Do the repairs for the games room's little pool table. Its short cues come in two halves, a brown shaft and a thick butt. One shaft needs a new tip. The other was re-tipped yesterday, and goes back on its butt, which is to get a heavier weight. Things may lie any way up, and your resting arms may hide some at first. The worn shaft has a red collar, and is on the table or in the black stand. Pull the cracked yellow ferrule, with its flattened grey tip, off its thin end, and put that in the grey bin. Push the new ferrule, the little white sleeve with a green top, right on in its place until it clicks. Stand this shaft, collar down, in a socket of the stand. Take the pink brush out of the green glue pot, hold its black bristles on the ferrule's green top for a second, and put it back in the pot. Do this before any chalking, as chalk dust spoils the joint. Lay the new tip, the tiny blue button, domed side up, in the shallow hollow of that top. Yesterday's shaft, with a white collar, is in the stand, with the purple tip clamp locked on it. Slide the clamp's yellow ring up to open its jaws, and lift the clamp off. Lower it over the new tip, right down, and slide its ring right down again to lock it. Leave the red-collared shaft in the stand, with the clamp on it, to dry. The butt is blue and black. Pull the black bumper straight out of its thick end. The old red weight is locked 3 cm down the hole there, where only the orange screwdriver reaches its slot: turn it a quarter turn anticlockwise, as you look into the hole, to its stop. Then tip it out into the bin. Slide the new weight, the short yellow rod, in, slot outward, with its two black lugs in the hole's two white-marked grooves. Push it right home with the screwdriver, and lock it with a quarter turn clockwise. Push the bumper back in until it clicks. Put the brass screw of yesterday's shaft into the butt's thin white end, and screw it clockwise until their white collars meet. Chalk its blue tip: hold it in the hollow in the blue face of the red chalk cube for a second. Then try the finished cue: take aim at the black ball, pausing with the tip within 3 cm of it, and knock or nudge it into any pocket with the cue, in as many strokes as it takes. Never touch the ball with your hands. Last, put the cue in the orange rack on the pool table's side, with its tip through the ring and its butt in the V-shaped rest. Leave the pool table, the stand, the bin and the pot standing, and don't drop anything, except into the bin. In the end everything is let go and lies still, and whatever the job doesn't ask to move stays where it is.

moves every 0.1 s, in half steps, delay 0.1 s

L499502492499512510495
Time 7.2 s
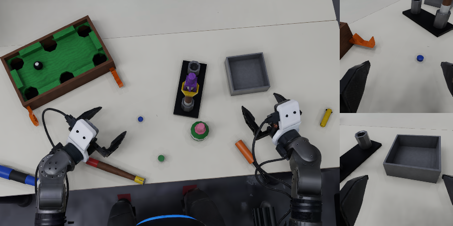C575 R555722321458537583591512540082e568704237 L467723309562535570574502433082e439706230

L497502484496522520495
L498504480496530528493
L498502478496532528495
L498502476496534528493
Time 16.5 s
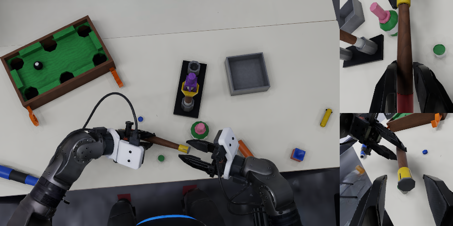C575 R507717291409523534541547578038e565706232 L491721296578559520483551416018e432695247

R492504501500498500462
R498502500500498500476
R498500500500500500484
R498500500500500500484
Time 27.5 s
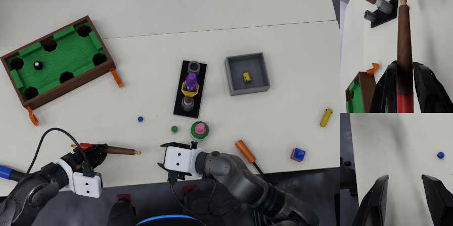C575 R495725289424562521512481598035e565701254 L465715290566552554499573432018e423683221

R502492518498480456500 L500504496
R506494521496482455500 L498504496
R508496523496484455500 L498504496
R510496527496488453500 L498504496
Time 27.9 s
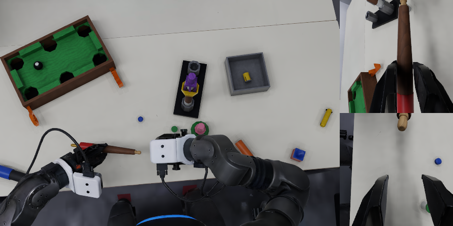C575 R494722291440579511491480598035e558692271 L465715290566551554499573432018e423683221

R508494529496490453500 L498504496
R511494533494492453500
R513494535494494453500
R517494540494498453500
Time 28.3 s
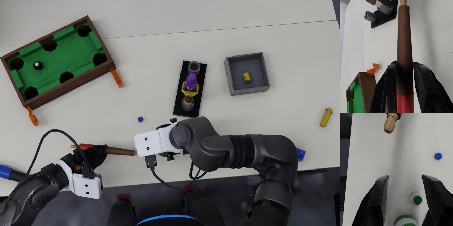C575 R494721295464593503475487596035e549680282 L465715289566552554499573432018e423683221

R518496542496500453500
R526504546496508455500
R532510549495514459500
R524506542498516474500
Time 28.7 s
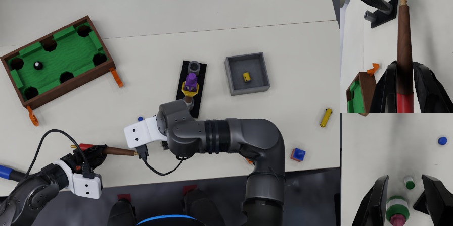C575 R498723299491600498472499596035e541672286 L465715289566552554499573432018e423682221

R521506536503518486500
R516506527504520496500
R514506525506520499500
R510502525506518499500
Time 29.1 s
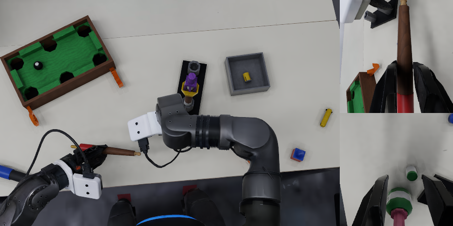C575 R502727301499600496479504598035e538672286 L465715289566552554499573432018e423682221

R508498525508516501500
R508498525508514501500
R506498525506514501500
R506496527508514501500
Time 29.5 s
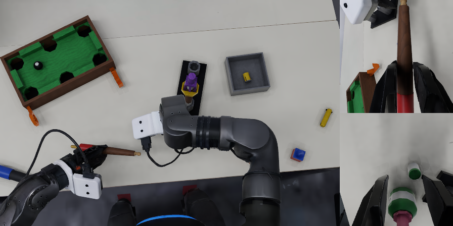C575 R504729301500600496484504599035e539673286 L465715289566552554499573432018e423682221

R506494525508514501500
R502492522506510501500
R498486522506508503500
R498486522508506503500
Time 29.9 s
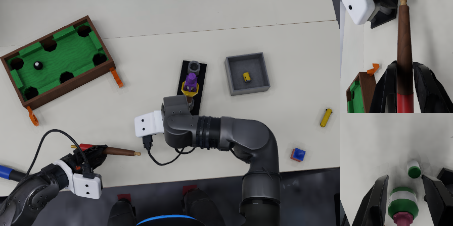C575 R505731302501600496488504599035e539674286 L465715289566552554499573432018e423682221

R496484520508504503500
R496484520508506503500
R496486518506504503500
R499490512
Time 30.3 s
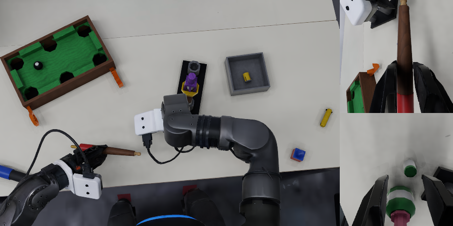C575 R504730304500600498489502599035e539674286 L465715289566552554499573432018e423682221

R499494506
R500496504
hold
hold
